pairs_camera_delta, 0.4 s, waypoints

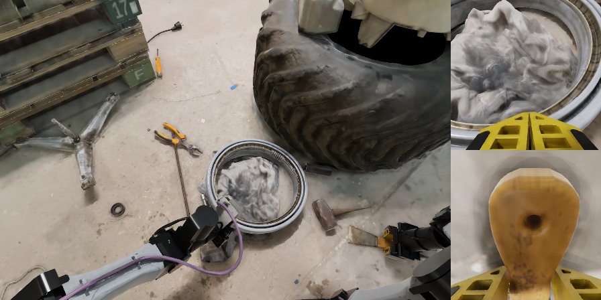R 511 298 776, -16 45 88, -27 84 -48, 32. L 16 196 731, 62 -14 77, 63 67 -38, 0. Camera 839, -1 -50 -87

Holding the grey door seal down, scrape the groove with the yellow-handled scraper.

R: position x=-7 y=-14 z=-18 rotation rx=+1.1 ry=+0.3 rz=-2.8 grip=-32 | L: position x=-4 y=+8 z=+7 rotation rx=-1.7 ry=-1.6 rz=+0.9
